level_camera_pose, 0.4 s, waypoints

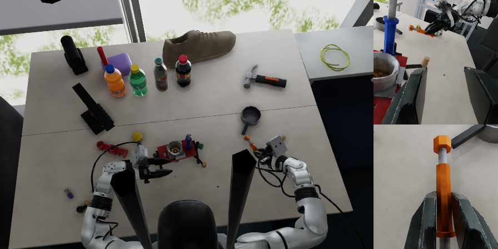R 243 996 382, -53 61 59, 82 19 54, 14. L -67 910 301, 98 10 15, 17 -35 -92, 37. Camera 1047, -1 90 44, 100 1 0
R561749345447561559582519554014 L483727325598510515517465408037

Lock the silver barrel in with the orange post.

R533738331418519555557541571000 L491727318599494489488451414034
